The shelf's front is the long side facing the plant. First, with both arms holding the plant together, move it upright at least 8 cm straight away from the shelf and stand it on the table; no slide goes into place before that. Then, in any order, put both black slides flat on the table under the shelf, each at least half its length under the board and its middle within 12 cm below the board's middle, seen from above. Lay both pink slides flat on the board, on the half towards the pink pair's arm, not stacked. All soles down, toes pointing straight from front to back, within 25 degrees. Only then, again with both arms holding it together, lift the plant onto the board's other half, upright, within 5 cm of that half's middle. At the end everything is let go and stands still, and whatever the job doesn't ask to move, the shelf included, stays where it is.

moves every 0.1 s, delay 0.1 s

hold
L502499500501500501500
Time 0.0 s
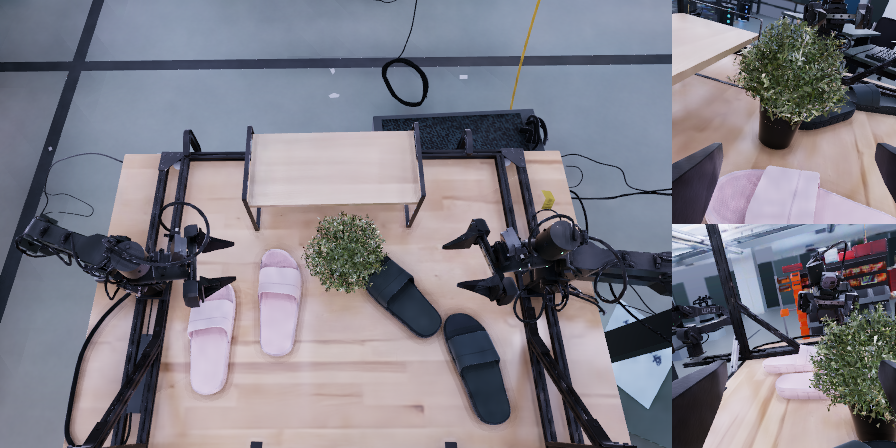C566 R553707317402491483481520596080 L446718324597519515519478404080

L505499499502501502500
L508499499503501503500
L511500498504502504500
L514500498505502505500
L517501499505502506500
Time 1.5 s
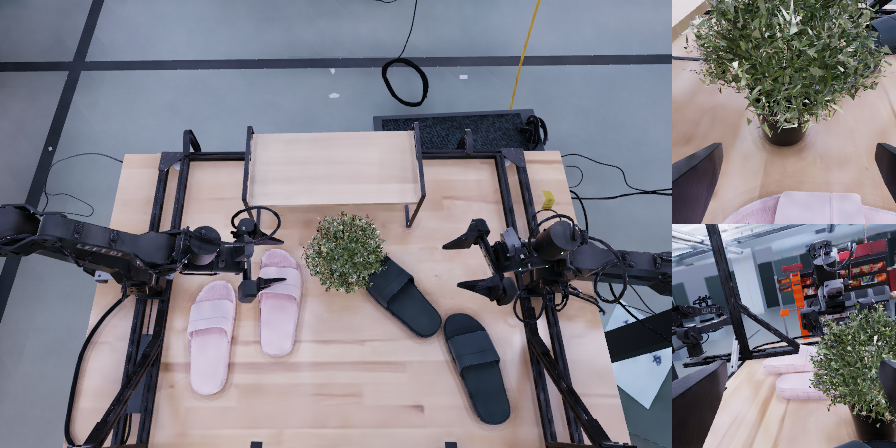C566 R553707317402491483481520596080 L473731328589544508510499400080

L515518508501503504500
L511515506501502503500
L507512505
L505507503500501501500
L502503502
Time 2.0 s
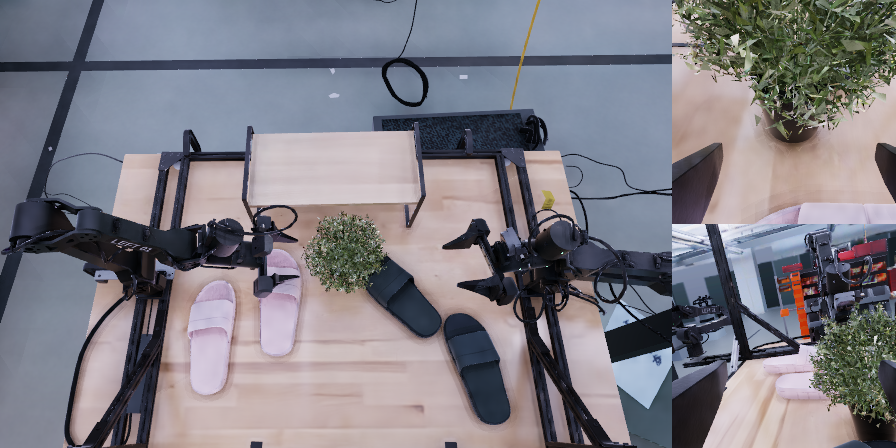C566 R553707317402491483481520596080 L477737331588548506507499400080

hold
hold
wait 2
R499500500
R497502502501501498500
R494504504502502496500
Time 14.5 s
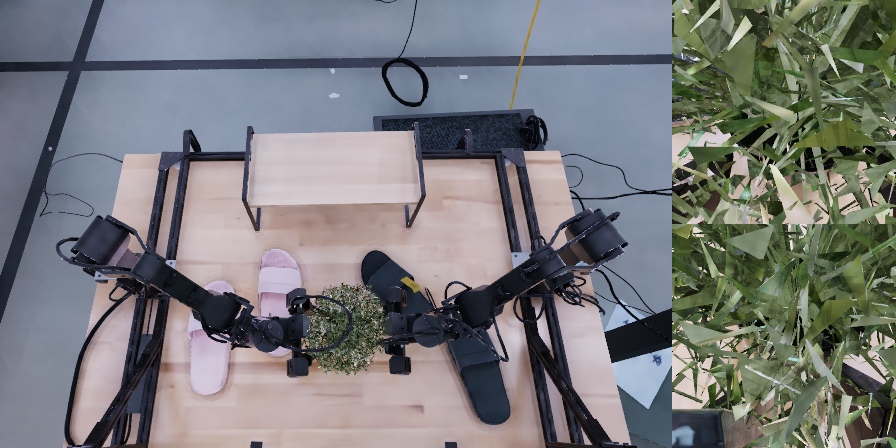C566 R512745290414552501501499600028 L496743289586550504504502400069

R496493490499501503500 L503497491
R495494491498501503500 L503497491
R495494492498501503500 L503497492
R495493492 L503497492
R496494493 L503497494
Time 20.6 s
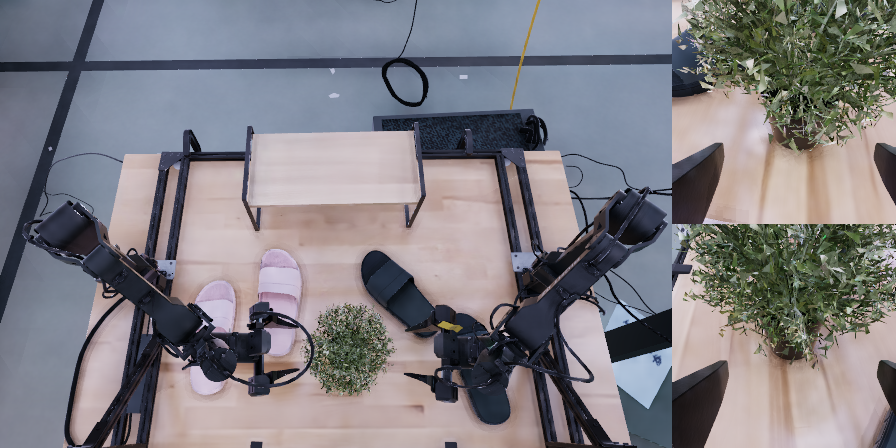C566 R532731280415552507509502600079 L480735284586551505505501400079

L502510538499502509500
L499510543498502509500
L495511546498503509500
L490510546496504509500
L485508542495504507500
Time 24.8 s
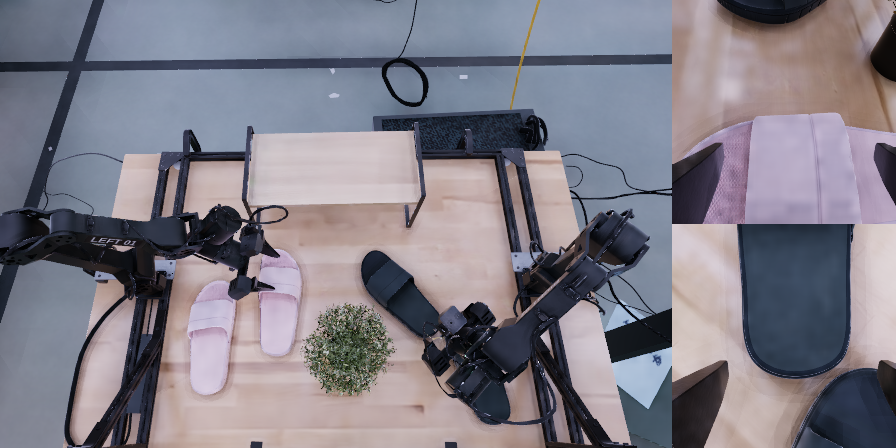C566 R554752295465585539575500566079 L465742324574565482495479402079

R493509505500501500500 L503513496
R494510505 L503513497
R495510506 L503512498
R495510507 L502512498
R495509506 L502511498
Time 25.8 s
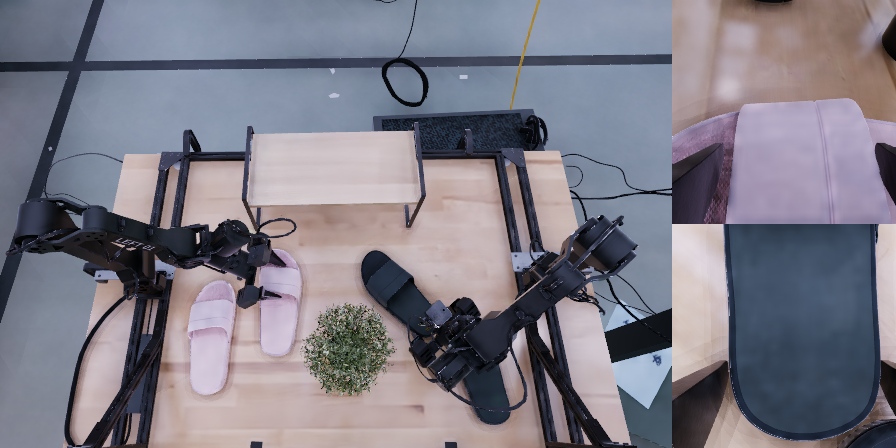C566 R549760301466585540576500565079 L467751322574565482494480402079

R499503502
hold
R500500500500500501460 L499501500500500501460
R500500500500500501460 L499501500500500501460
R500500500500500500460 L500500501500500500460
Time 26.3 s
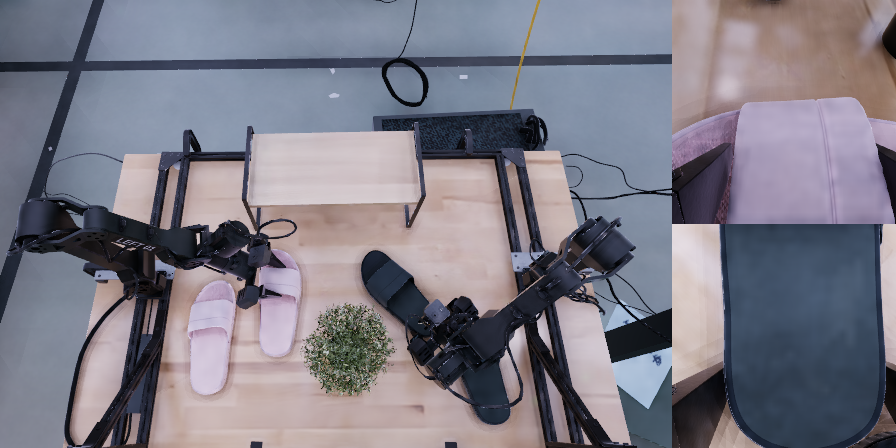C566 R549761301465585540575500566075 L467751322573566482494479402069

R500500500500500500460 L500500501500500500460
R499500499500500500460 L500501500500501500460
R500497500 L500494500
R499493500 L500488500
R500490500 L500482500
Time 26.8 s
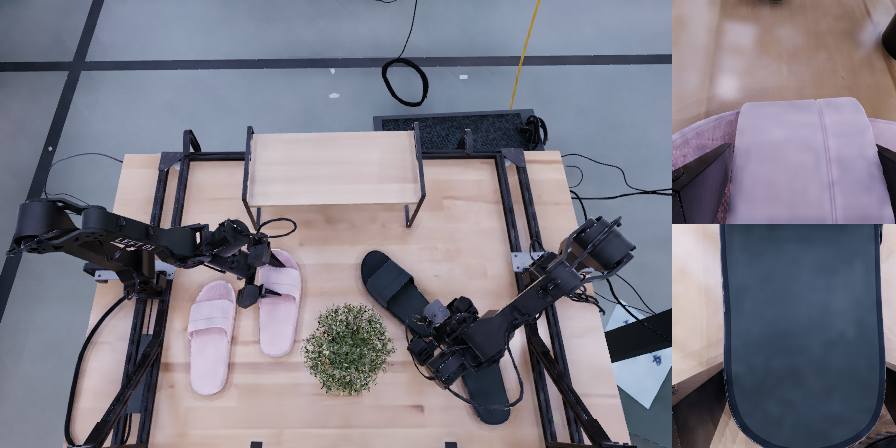C566 R549760301466585540575500566074 L467750322573566482494479402069

R500488500 L500478500
R500492500 L500485500
R500497500 L500494500
hold
hold
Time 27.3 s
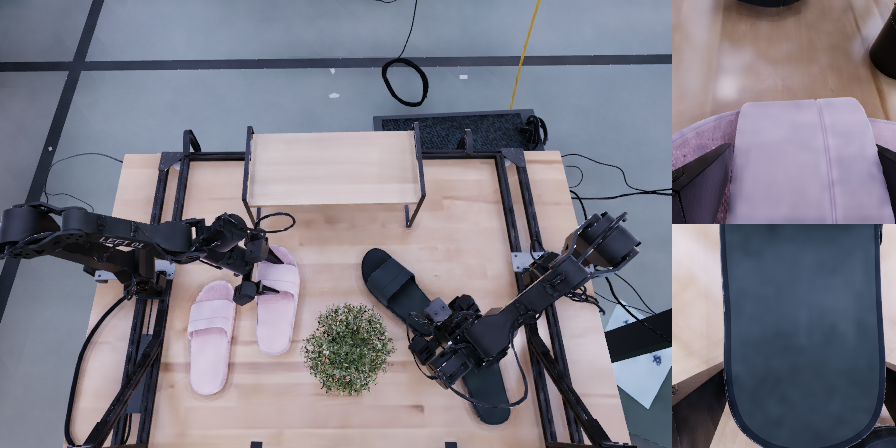C566 R549757301466585540575500566074 L467744322573566482494479402069

hold
L501489500
L501479500
L500468500
L499463500
L499455503
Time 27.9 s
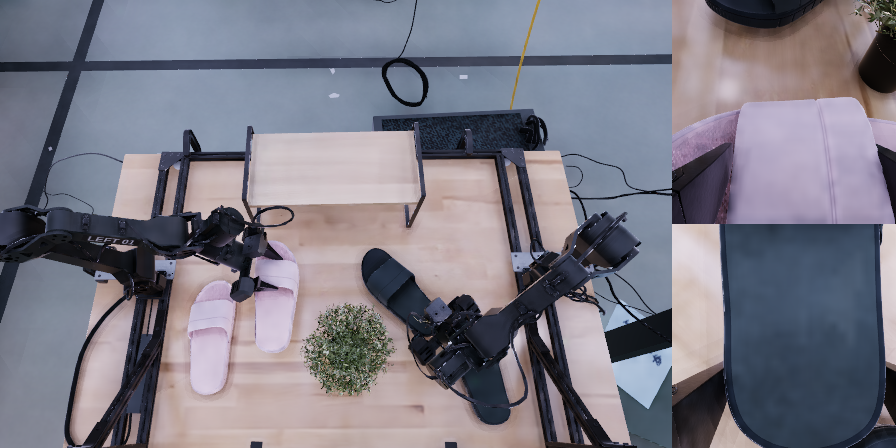C566 R549757301466585540575500566074 L467733322573566482494479402069

L499451505
L499455518
L500463529500502500490
L500472533
L500476531501502500490
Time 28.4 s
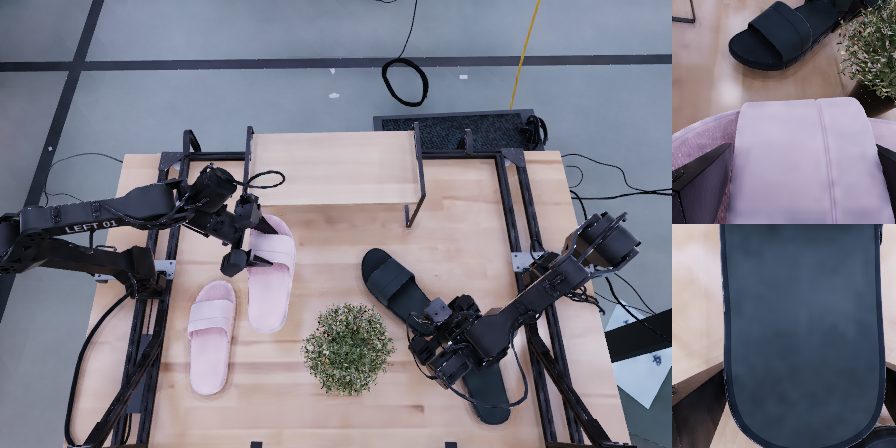C566 R549757301466585540575500566074 L467714330573565481493479403069

L500483524
L501485521
L500493511
L500497503
hold
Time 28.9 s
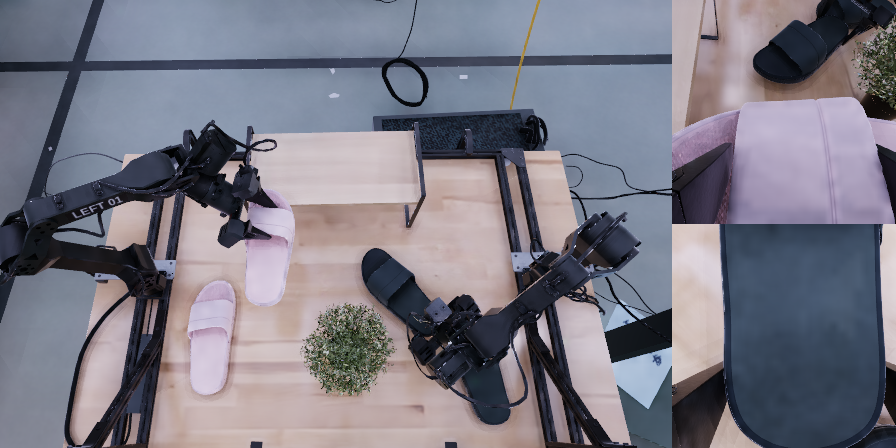C566 R549757301466585540575500566074 L467707340573566480491479403069

hold
hold
hold
L502500505
L506498519501501501490
L510496539502501502490
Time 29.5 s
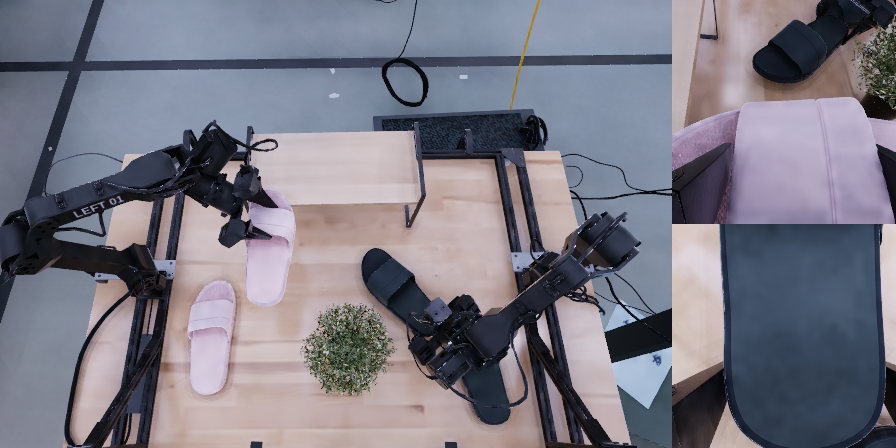C566 R549757301466585540575500566074 L468707341572566480492479403069

L511496556502501503490
L509498570
L505503578
L498507580500501499490
L492510574500500498490
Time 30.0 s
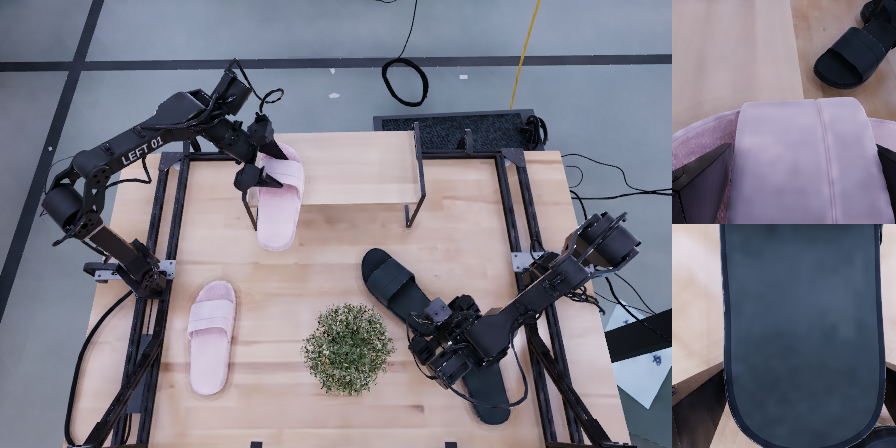C566 R549757301466585540575500566074 L471708377570568479491480403069

L489510559500499497490
L491507536
L496503515
L500500503
hold
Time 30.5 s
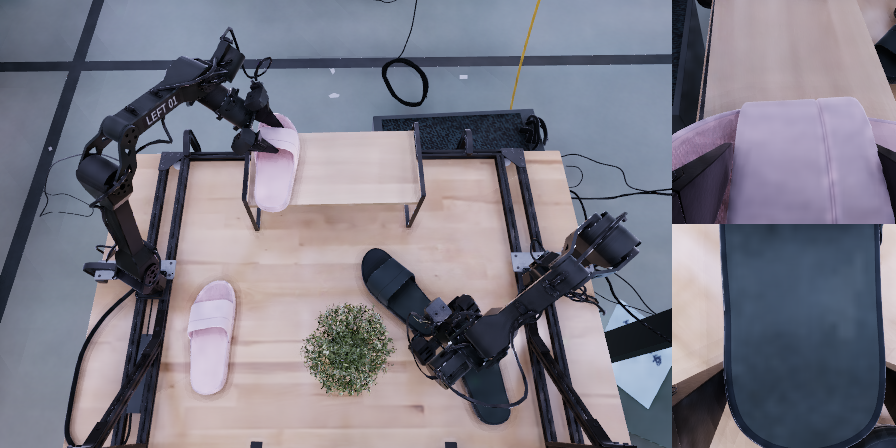C566 R549757301466585540575500566074 L467711393572566480491480402069

hold
hold
R496498505500503500490
R486491517500509500490
R474482534500516501490
R469477548500520500490
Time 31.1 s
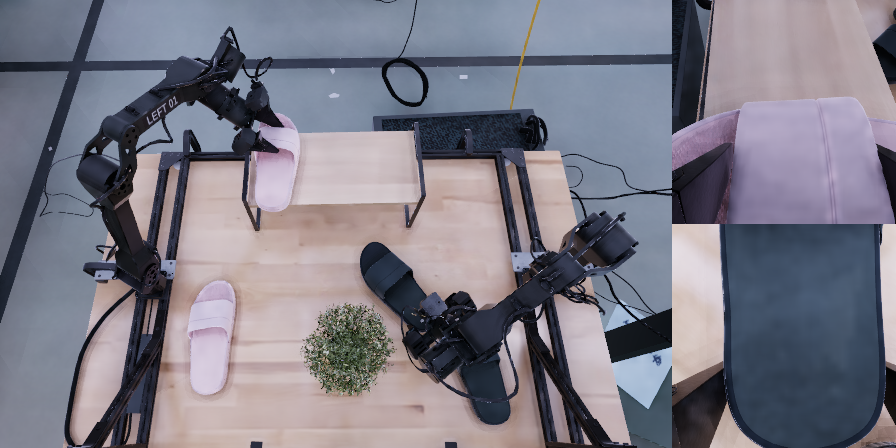C566 R543754307470585543583501556074 L468711393572566480491480402069

R472476555500521500490
R479478551500519500490
R489485534500513500490
R496493514500505500490
R499499503
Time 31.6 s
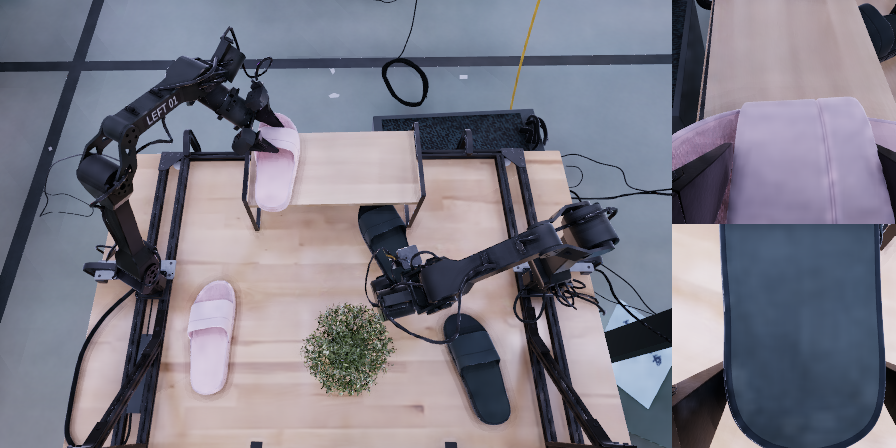C566 R535746327483585550594500533074 L467711393572566480491480403069

hold
hold
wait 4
R495499501
R481500504500502500490
R464502511
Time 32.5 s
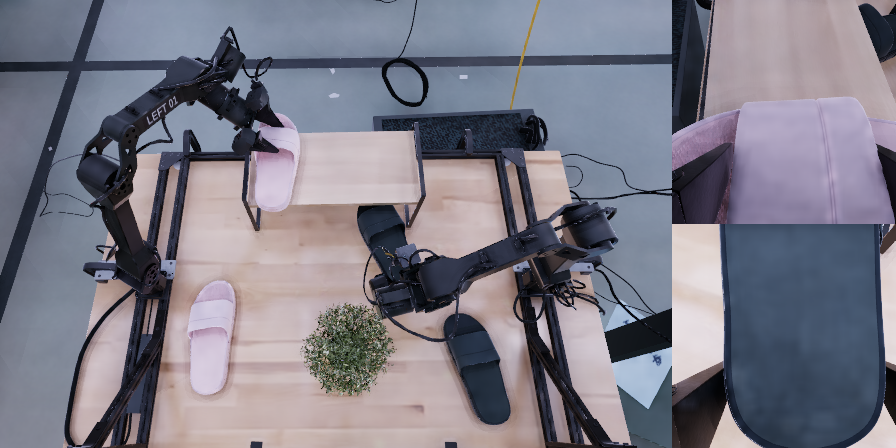C566 R533746327483585549594500533074 L467711393572566480491480403069

R450506519500503501490
R443510526500504501490
R442514532500505501490
R447518537500504500490
R456520537500503500490
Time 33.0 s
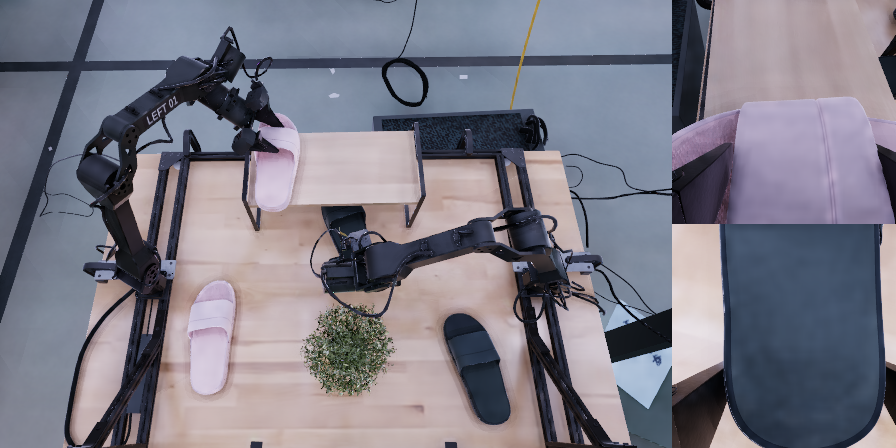C566 R505752341486585550597501526074 L467711393572566480491480403069

R467518532501502500490
R480512521
R492505508
R498501502
hold
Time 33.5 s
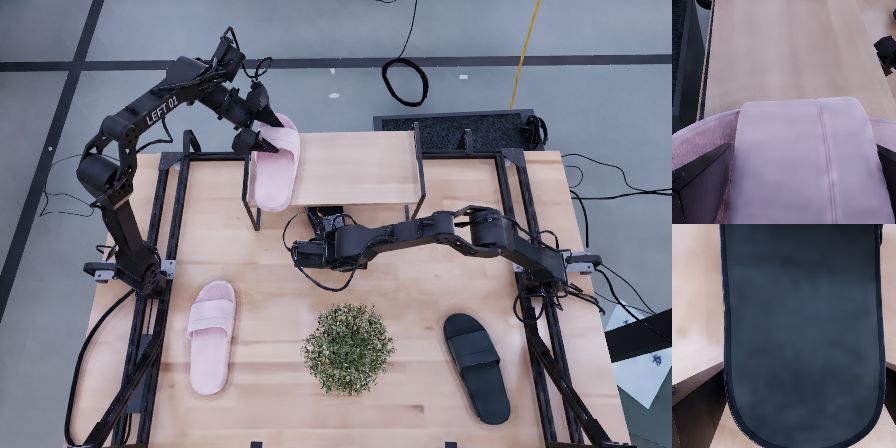C566 R496757349487585551597501524074 L467711393572566480491480403069

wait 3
R497503500 L497502499
R494505500 L494505500
R494507500 L494506501
R495506500 L495506501
R497506500 L496505500
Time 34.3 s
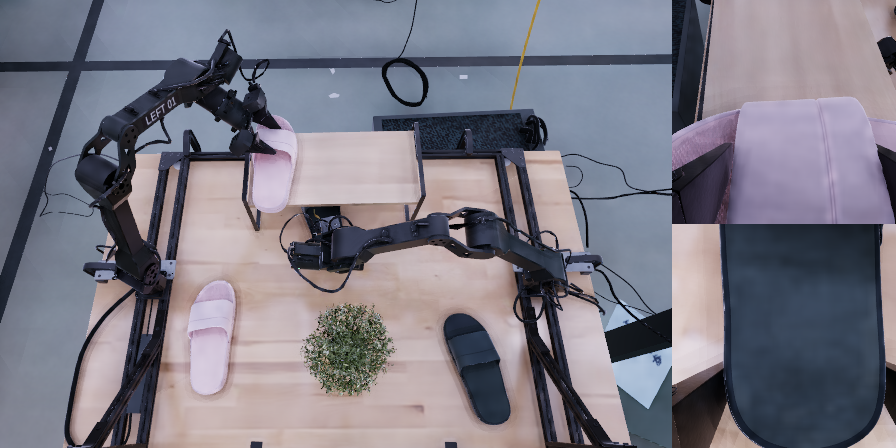C566 R494760349487585551597500525074 L465713393572566479492479403069

R498506500 L497504500
R499502500 L499502499
hold
R500500500500500500514 L500500500500501500514
R500500500500500500506 L500500500500501500512
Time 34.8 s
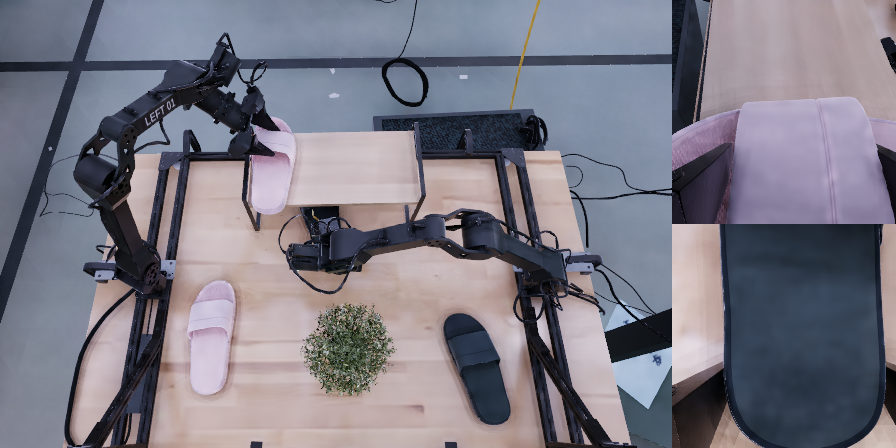C566 R494761349487585551597501525074 L465714393572566479491479403069

R500500500500500500505 L499500500500500500510
hold
hold
hold
hold
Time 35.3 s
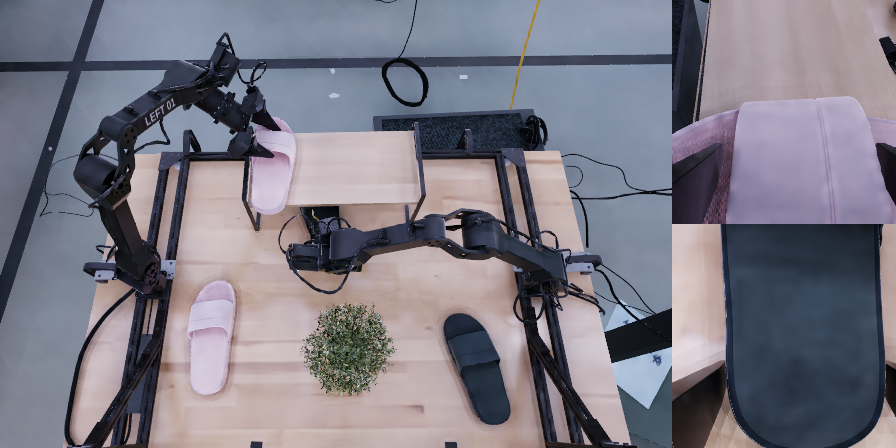C566 R494761349487585551597501524079 L465714393572566479491479403079

R501495496 L499497501
R502491493 L499494502
R502486488 L498490503
R503483487 L497489502
R507478486500499500500 L496485503
R510476486499497500500 L496484504
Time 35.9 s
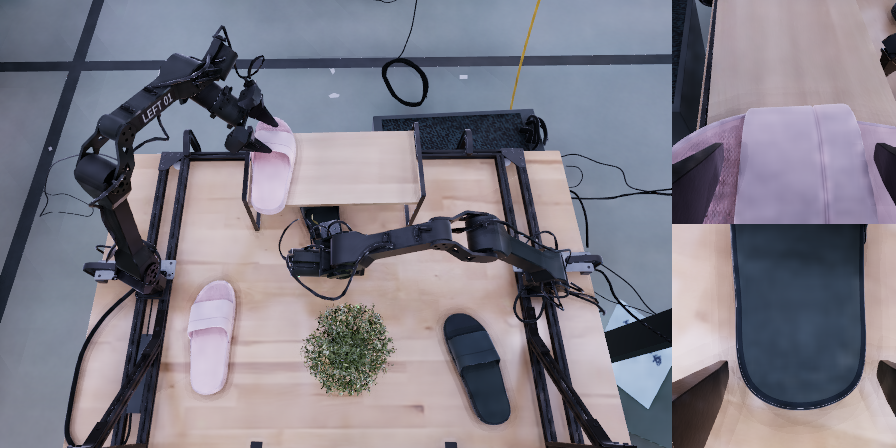C566 R495754344487585551597500525079 L463709394572566479491479403079

R520477494498493499500 L494482499501499501500
R528478501497489498500 L492481493502499503500
R530481505498488498500 L491481485503498506500
R528482505498489498500 L490483480503497508500
R523485504498491499500 L491486480503497508500
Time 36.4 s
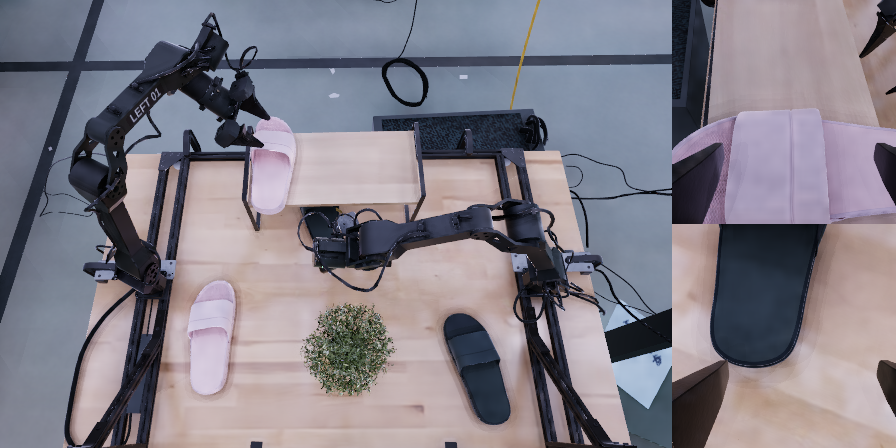C566 R506744344481587546592499539079 L460701391569570482493482402079

R520487503498492499500 L492488482503497507500
R512492502499495499500 L496494490502499504500
R507496501 L498499497
R504498501500498500500
R503498501
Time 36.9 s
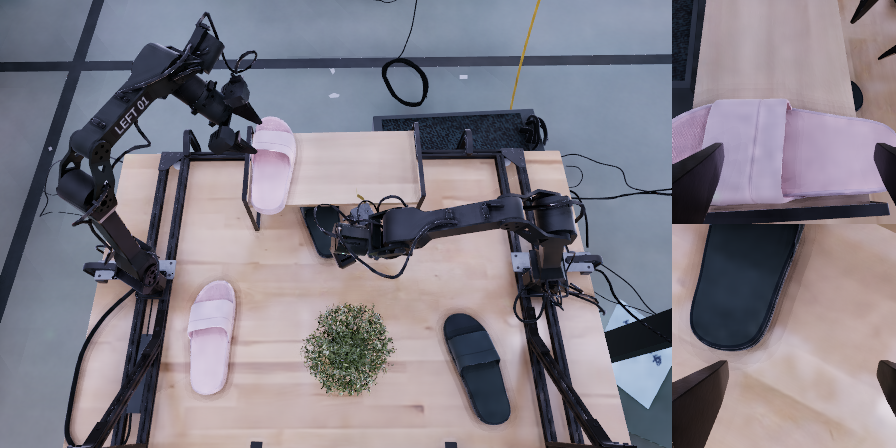C566 R513739345479588542588499547079 L458697385564576487497485401079

R502498501
hold
hold
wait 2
L501500498
L504503491499500502500
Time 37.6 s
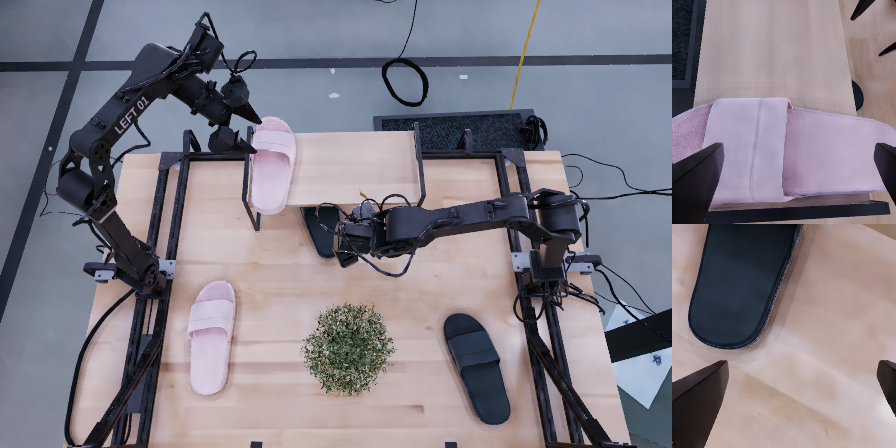C566 R514739345478588541588499548079 L458697385564576486497485401079

L507505482498500504500
L510507472497501506500
L511510464496501507500
L510512456496501508500
L508515450497501510500
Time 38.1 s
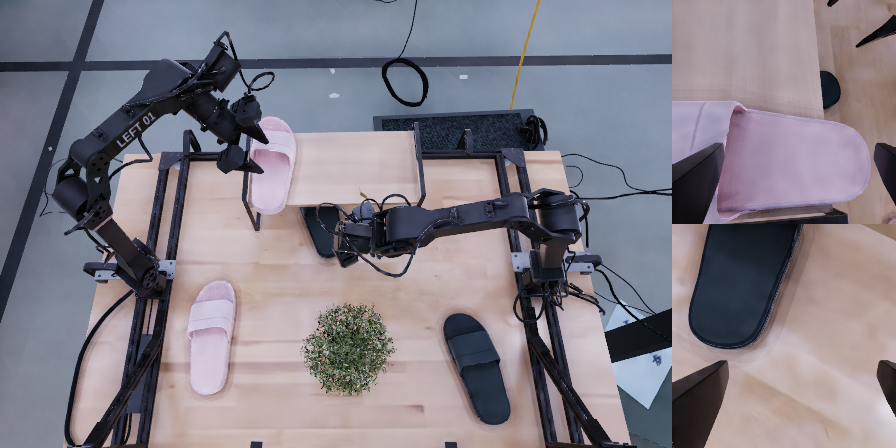C566 R514739345478588541588500548079 L462701372556581482497480402079

L505517445497501511500
L501519441498501511500
L496520439500500511500
L490522439501499511500
L484523441503499510500
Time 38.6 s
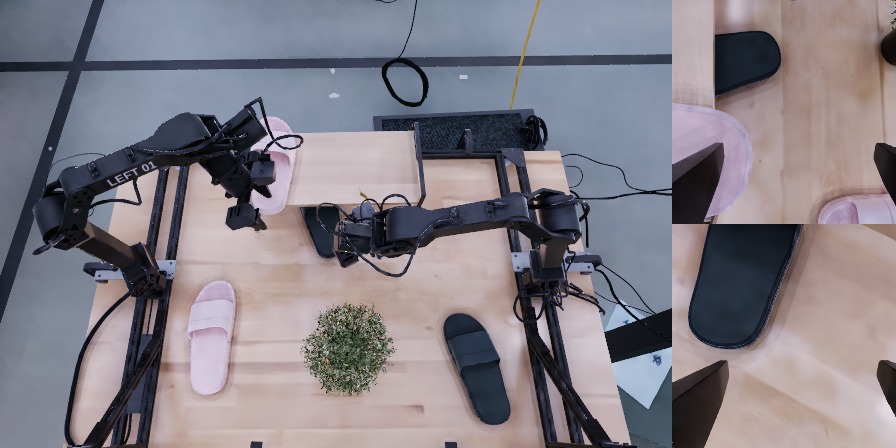C566 R514739345478588541588499548079 L462711340538590479500478403079

L478525444504499509500
L474525449505498508500
L470526454505498507500
L468526460506498504500
L468525467507498502500
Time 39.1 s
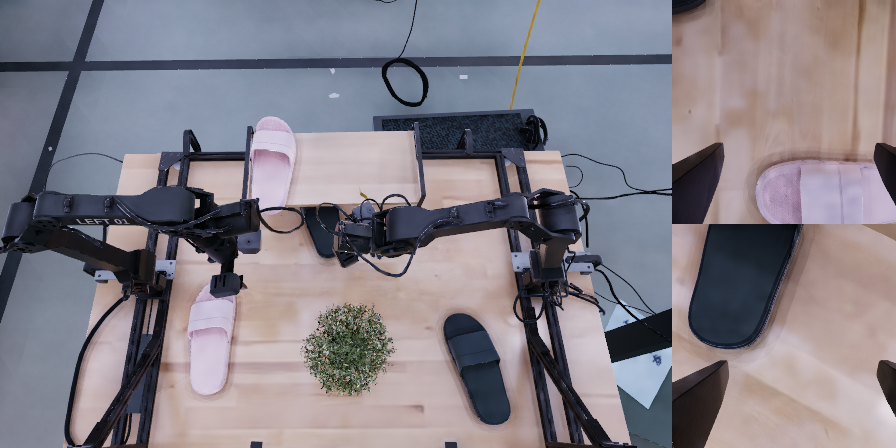C566 R514739345478588541588499548079 L451722317527596487504486401079

L468525474507497500500
L469524479506497498500
L471524483505498497500
L474522487504498496500
L478520491503499495500
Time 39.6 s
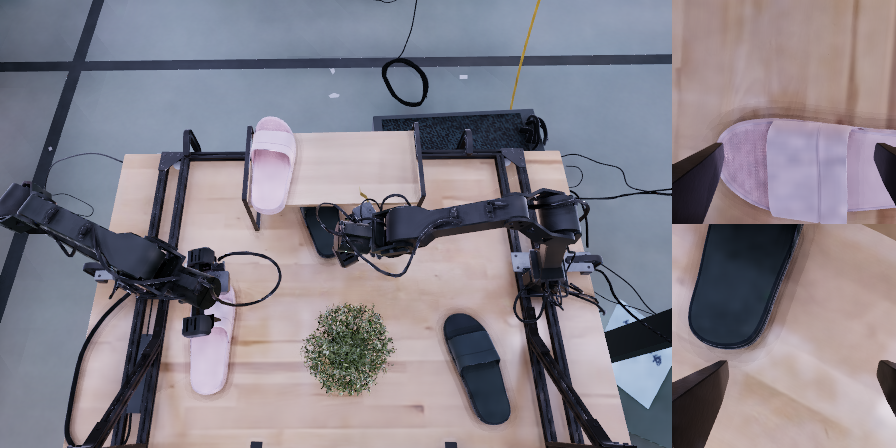C566 R514739345478588541588499548079 L435734305529596499507497400079

L481518494502499494500
L485516497501499494500
L488514498500499495500
L491511498500499496500
L493507499500499497500
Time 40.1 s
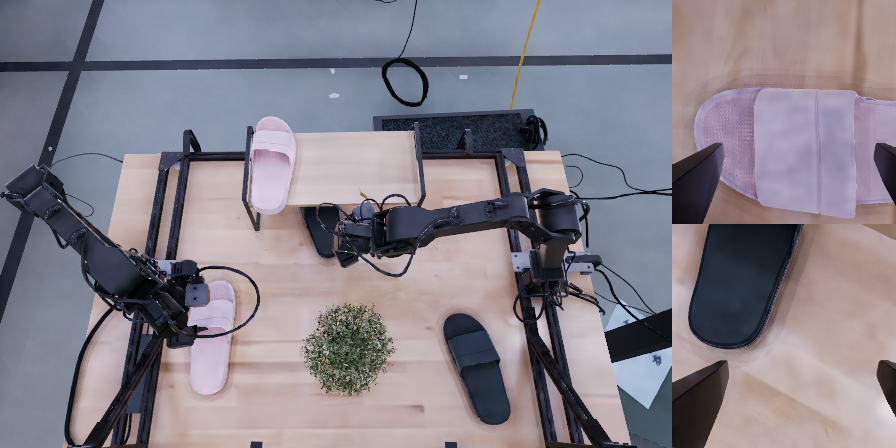C566 R514739345478588541588499548079 L427743303538592503508500400079

L496504500
hold
hold
hold
hold
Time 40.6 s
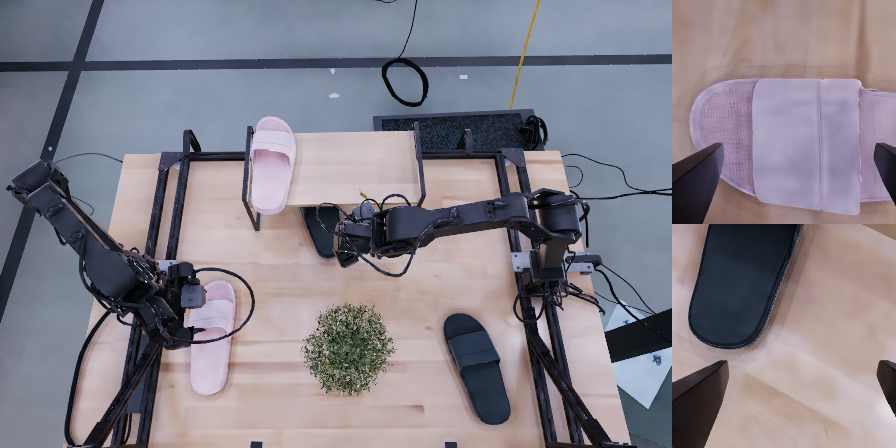C566 R514739345478588541588499548079 L426744303539592503509499400079

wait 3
R502500492499497499500
R509499473496489498500
R521498448494478497500
R535498428492468495500
R550500417490461494500
R565504417489457494500
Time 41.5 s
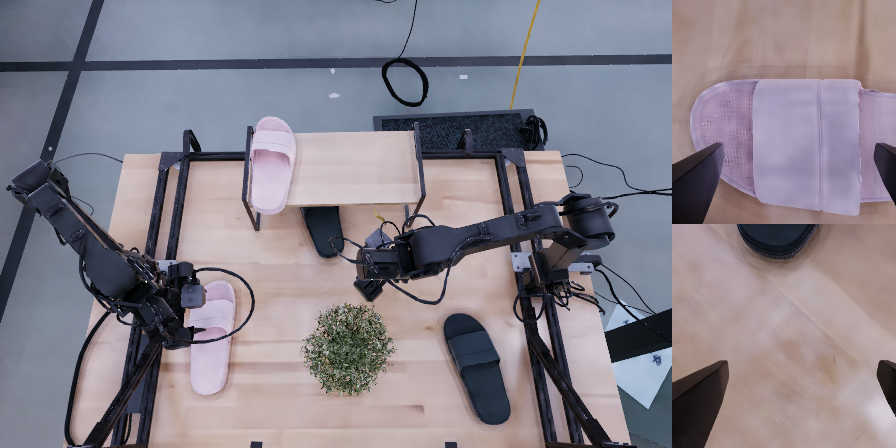C566 R527737319471593520562502579079 L426744303539592503509499400079

R576508423489455494500
R581511435489455494500
R580513449490458494500
R572514464492464495500
R556513477494472497500
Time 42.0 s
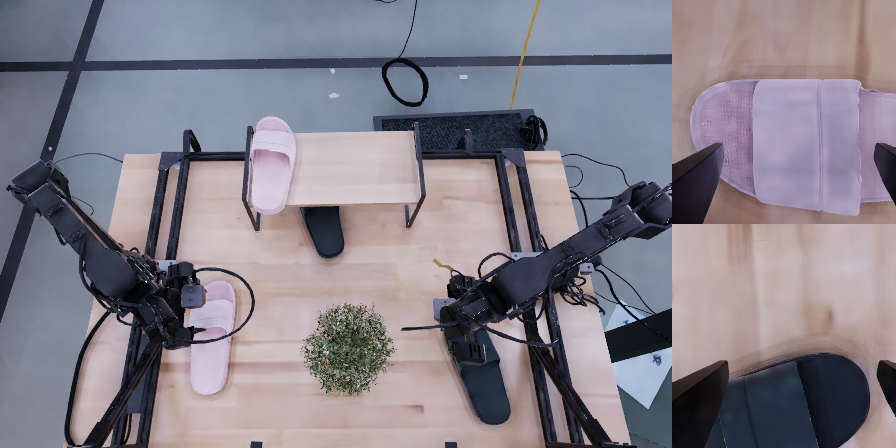C566 R565742289480596482494517598079 L426744303539592503509499400079

R535508488496483498500
R514504496498493499500
R503501500
hold
hold
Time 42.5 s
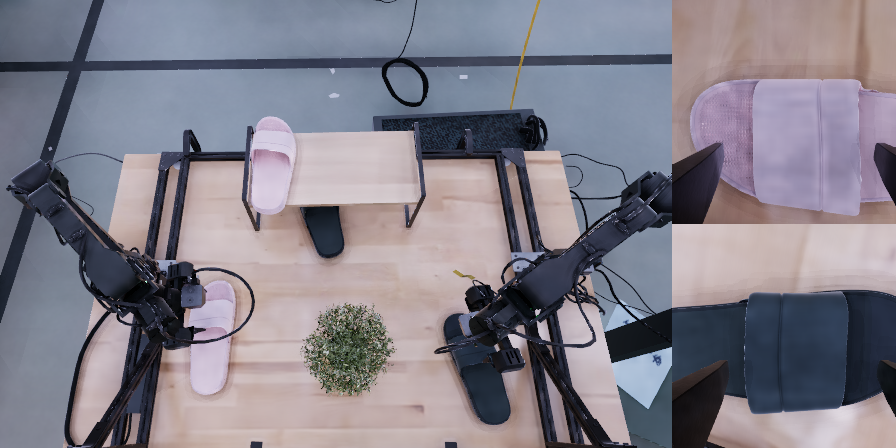C566 R573744286484596476480521596079 L426744303539592503509499400079

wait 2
R500505499 L501505499
R500510498500501500500 L503510499
R500513498 L503514500
R500513498 L502514500500499500500
R500512498 L501514500
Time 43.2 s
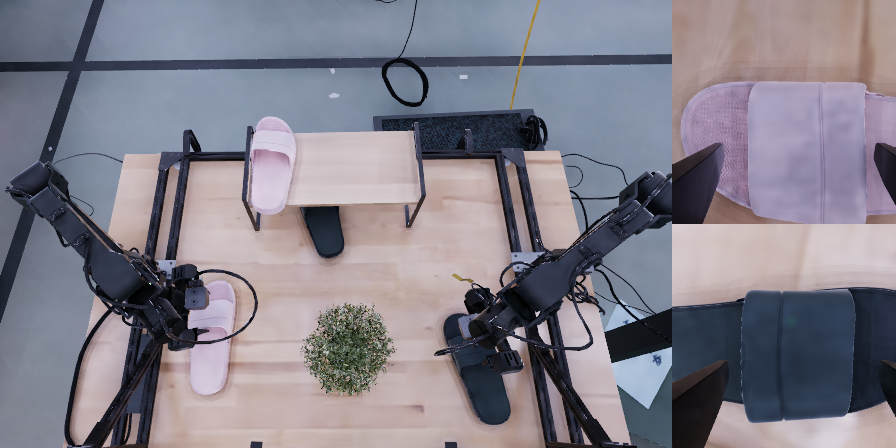C566 R573748286484596476480521596079 L427748303540592503509499400079

R499511498 L501512500
R499507498 L501507501
R500506499 L501506500
R500507498 L501508500
R500508498 L500509500
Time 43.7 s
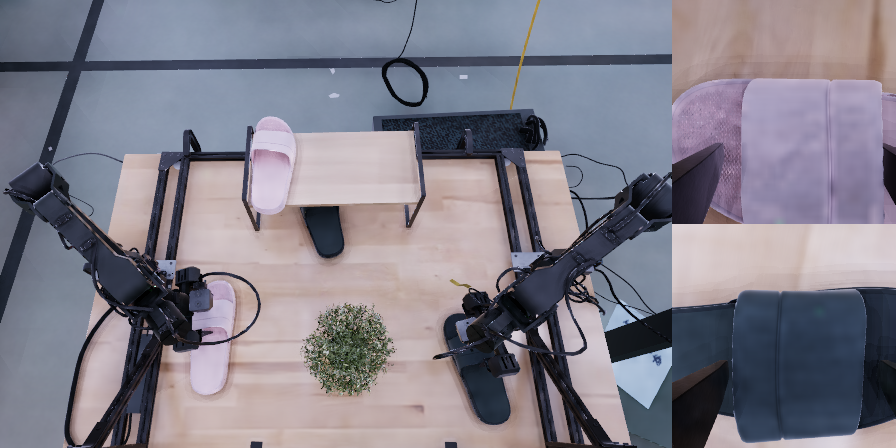C566 R573752285484596476480521596079 L428753303540592503510499401079

R499507499 L500508501
R500504500 L500505501
L500502500
R500500500500501500460 L500500500500500500460
R500501500500500500460 L500500500500500500460
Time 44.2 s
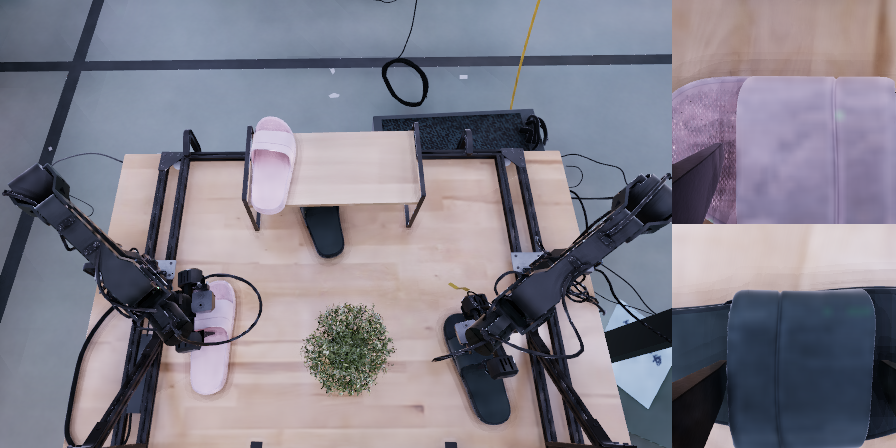C566 R573754284484596476480521596073 L428754303540592503510499400073

R500501501500500500460 L500500500500500500460
R500500501500500500460 L500500500500500500460
R500500500500500499460 L500500500500500500460
L500500500500500500460
R500497500 L500494501
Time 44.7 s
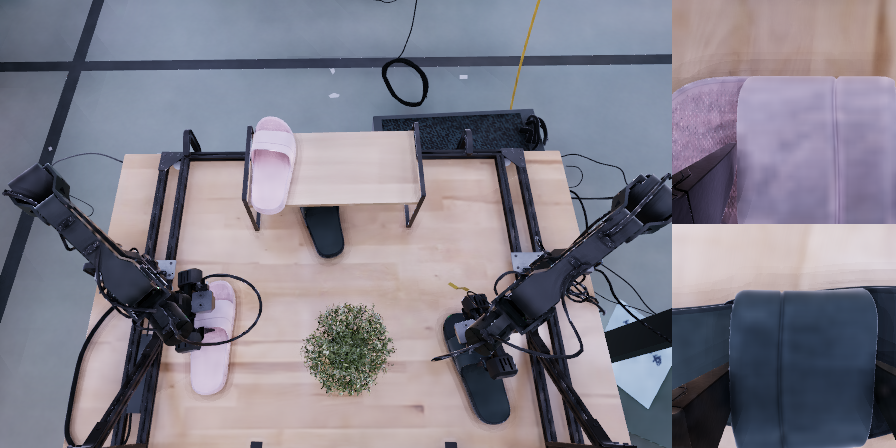C566 R573754284484596476481521596068 L428754303540592503510499400064

R500494500 L500488500
R500490500 L504485505
R500488500 L508484511
R499491500 L506490508
R499496499 L502496502
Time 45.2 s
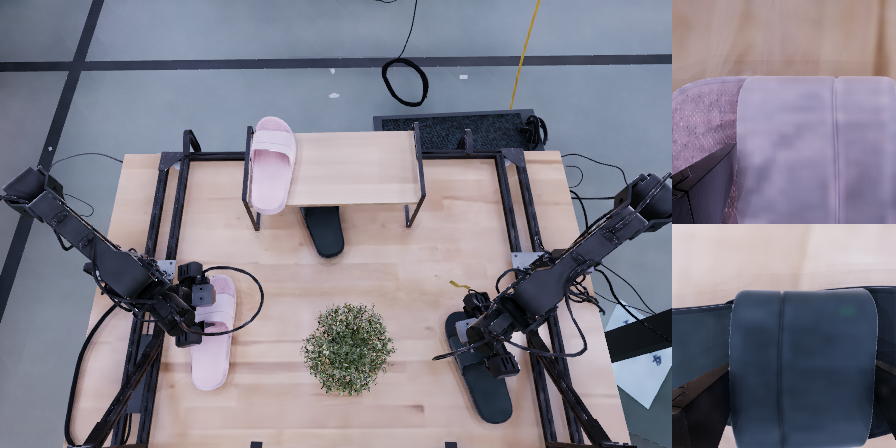C566 R573750285485596476481521596068 L430749306540592503509500400064

hold
hold
hold
L504496504500499499490
L507493508
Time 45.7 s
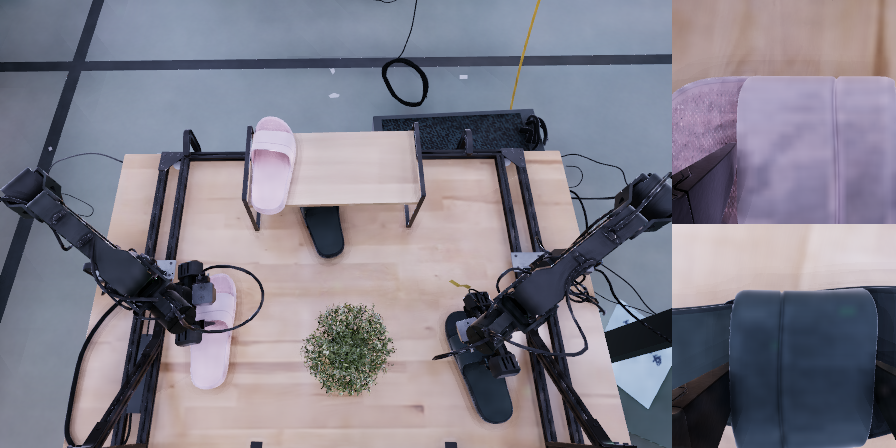C566 R573750285485596476481521596068 L430748306540592503510499401064

L505495506
L501498502
hold
hold
hold
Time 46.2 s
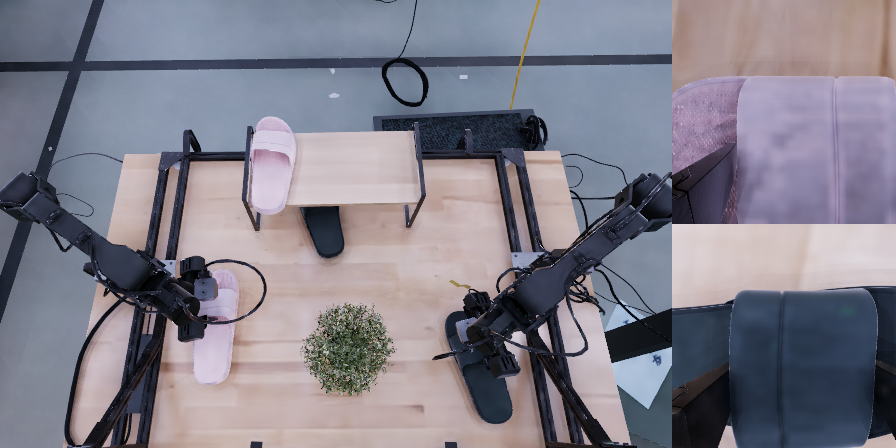C566 R573750284485596476481521596068 L431747307540591503510499401064

L501499500
L504495500
L509489500501500501490
L515484499
L520480500500500502490
L525477502
L530474504500500502490
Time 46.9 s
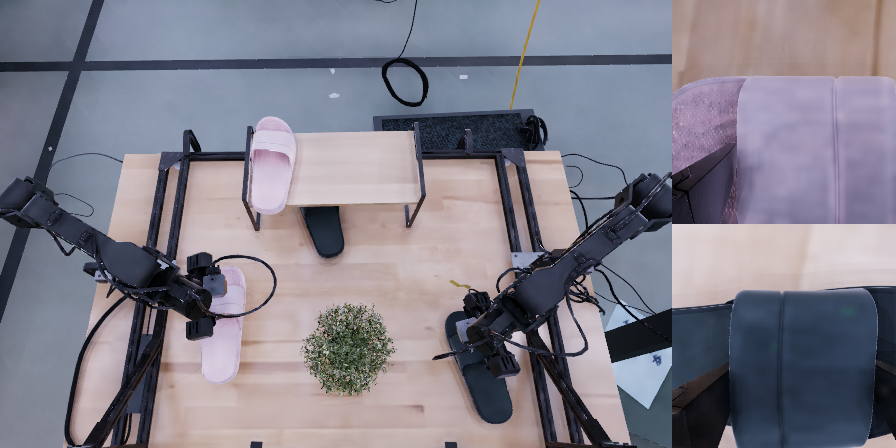C566 R573750284485596476481521596067 L439739308538592504512499401064

L534472507500500503490
L539471511
L542472516
L545472522500501502490
L547474529
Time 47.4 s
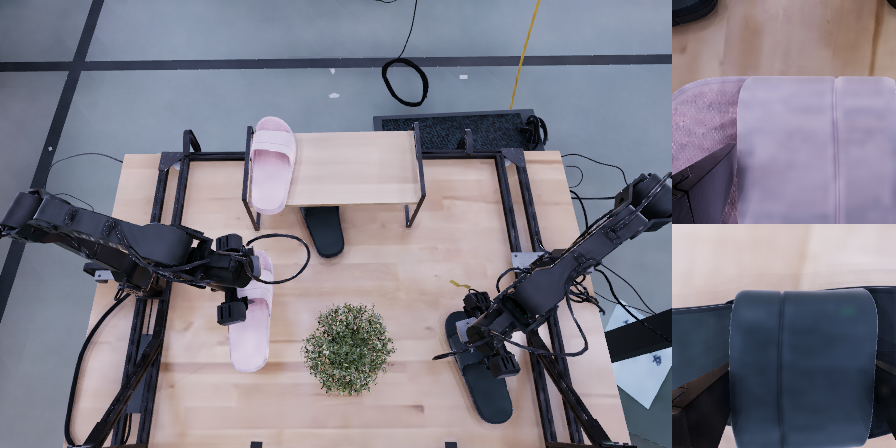C566 R573750284485596476481521596067 L457726313535593504512500401064

L548476535
L547479543
L544481550
L541485555500500499490
L536488559
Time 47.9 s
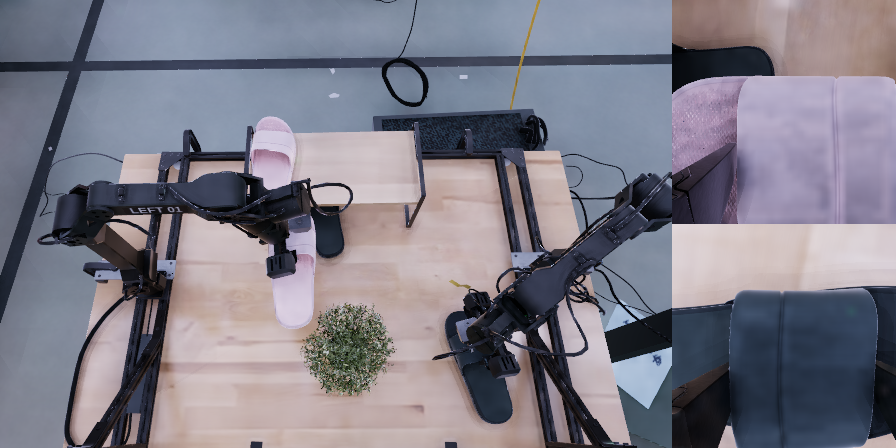C566 R573750284485596476481521596067 L482715337534594503512499401064

L531491562500501498490
L524494564500501498490
L518497563501500498490
L512499561501500498490
L508501556501500498490
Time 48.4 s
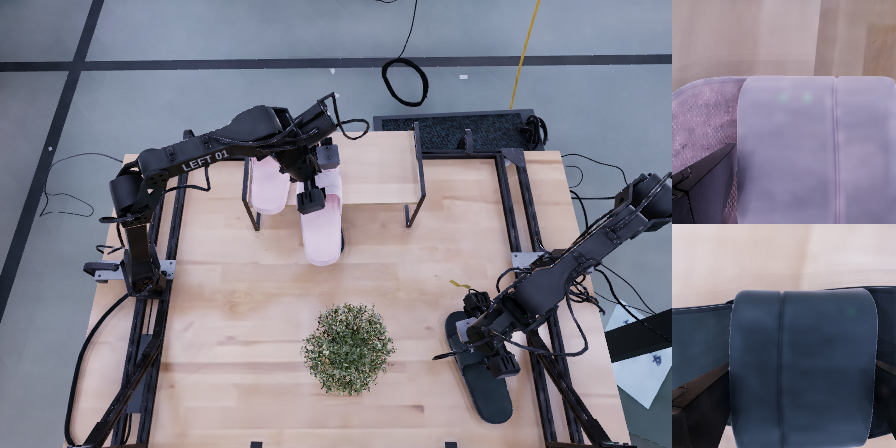C566 R573750284485596476481521596067 L492713366537593503512499401064

L503502550501501498490
L500502544501501498490
L499502535
L498503525500500499490
L499502514
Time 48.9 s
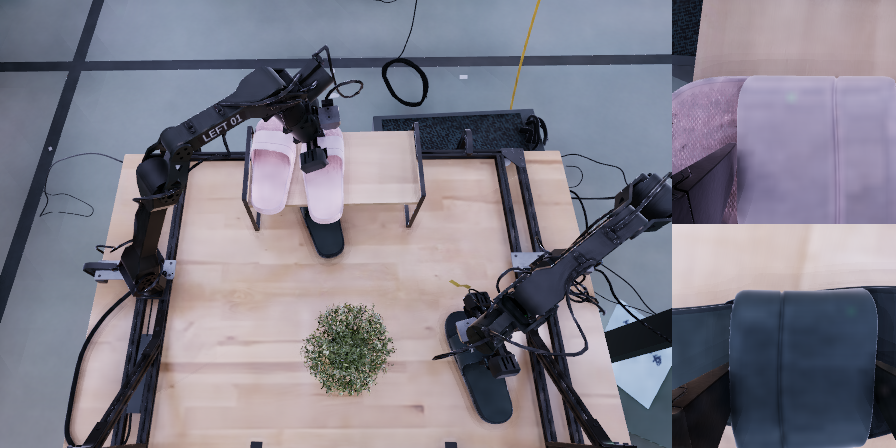C566 R573750284485596476481521596067 L493714389540592504511499401064

L500501505
hold
hold
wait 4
R496498501
R485496503501501501490
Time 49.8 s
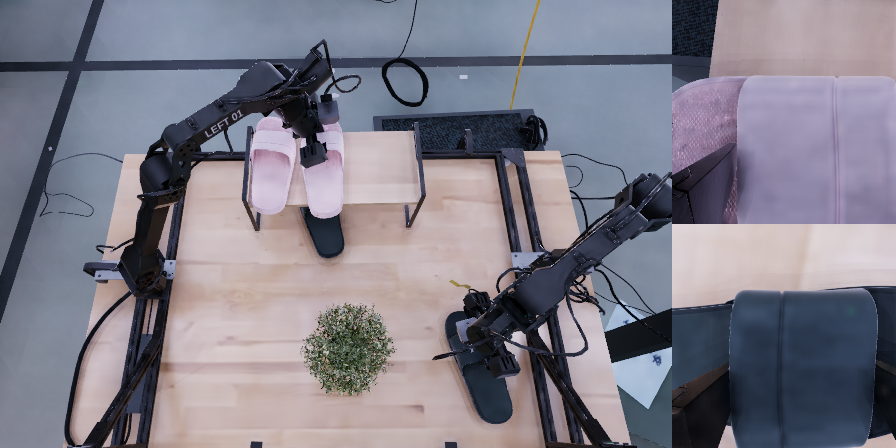C566 R573750284484596476481521596067 L493714390540592504511499401064

R469492507
R454490514501502500490
R442490523501503499490
R435493534502503499490
R431496546501503500490
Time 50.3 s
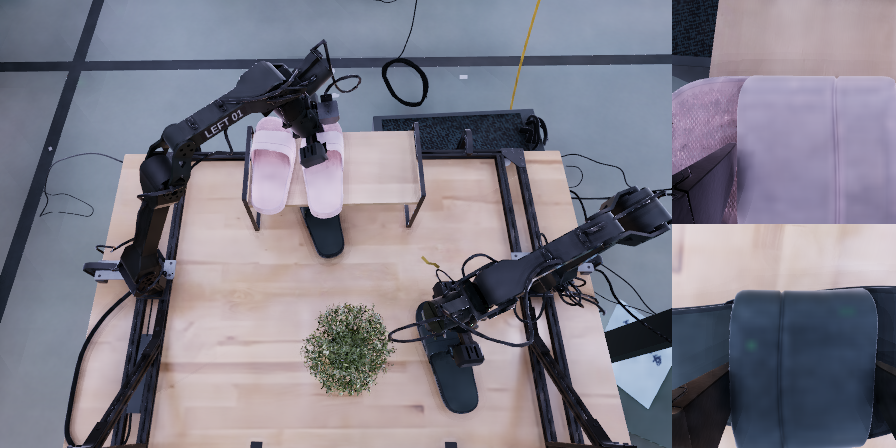C566 R549746293484596478485520597067 L493714390540592504511499401064

R434500558500503500490
R441505565500503500490
R451508567500503501490
R463509562
R475509552499502501490
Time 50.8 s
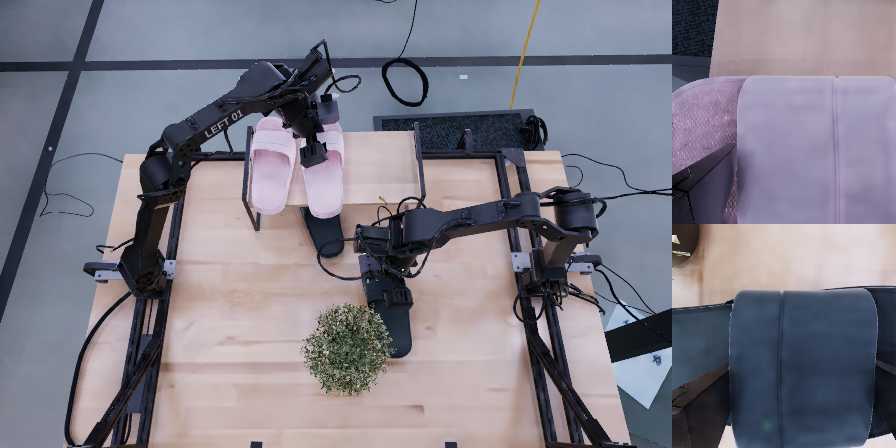C566 R522748324482596478490520597067 L493714390540592504511499401064

R486506532
R495503513
R499500502
hold
hold
